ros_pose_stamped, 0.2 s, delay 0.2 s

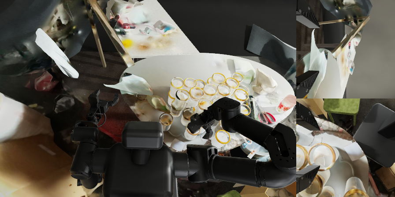R 241 -318 127, 0 -1 -100, 83 55 0, 93. L 479 235 159, 96 -14 -26, -14 -99 1, 108. Camera -168 -27 1103, 53 1 -85, 3 -100 1
right_pose: {position: {x: 0.2410, y: -0.3175, z: 0.1269}, orientation: {x: 0.472, y: 0.881, z: -0.002, w: 0.004}}
right_gripper: {position: 0.0934}
left_pose: {position: {x: 0.4792, y: 0.2353, z: 0.1594}, orientation: {x: 0.793, y: -0.053, z: 0.606, w: 0.046}}
left_gripper: {position: 0.1078}

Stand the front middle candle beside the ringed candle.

right_pose: {position: {x: 0.2515, y: -0.3022, z: 0.1245}, orientation: {x: 0.395, y: 0.919, z: -0.002, w: 0.001}}
right_gripper: {position: 0.0927}
